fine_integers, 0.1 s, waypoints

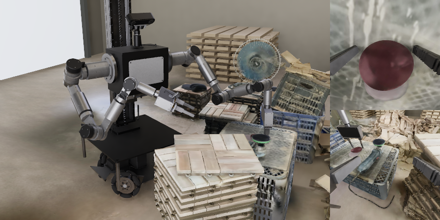R 520 18 631, 59 68 -43, 76 -66 0, 91. L 591 512 390, 5 5 -100, 70 -72 0, 91. Base. Camera 1594 -917 1153, -76 55 -34, 59 81 0
52033,1811,63080,-21246,-9685,-13431,9143,59079,51154,39044,-28839,-11751,-995,9100,0,0,0

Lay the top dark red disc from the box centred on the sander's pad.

52001,1837,63035,-21252,-9587,-13353,9198,58910,50962,39001,-28894,-11729,-851,9190,0,0,1
